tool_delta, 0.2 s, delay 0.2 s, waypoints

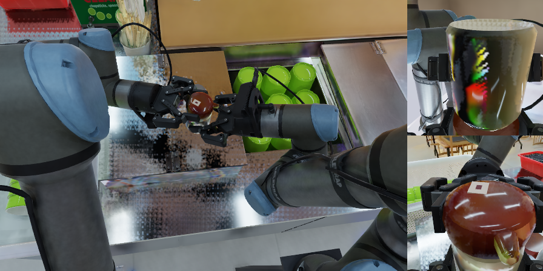R 24 607 343, -86 44 27, 30 0 95, 63. L 31 545 340, 92 -26 -29, 30 0 95, 65. Camera 855, 6 90 43, 100 -7 0

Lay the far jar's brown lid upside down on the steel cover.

R500500500500501500459 L484500506500500499460
